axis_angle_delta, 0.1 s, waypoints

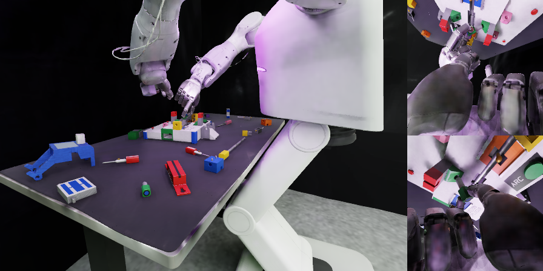R 474 25 85, 23 19 -95, 0 -98 -20, 14, tips -36 -84 195, -33 -104 195, -18 -75 99, 1 -78 90, 19 -87 80. L 511 102 177, 3 -58 -82, 93 -29 23, 25, tips -43 79 196, -41 112 196, -17 75 101, 3 76 93, 21 82 84. Camera -30 775 243, 47 -85 -26, -88 -48 0

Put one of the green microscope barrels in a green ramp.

right position: 0.3 0.0 -0.2; rotation: 0.56 -0.67 0.49 0.1; gripper: 0.0; thumb: 0.0 0.0 0.0; index: 0.0 0.0 0.0
left position: 0.0 0.0 0.0; rotation: 0.25 -0.95 -0.16 0.2; gripper: 2.7; thumb: 0.1 0.1 0.0; index: 0.0 -0.1 0.0
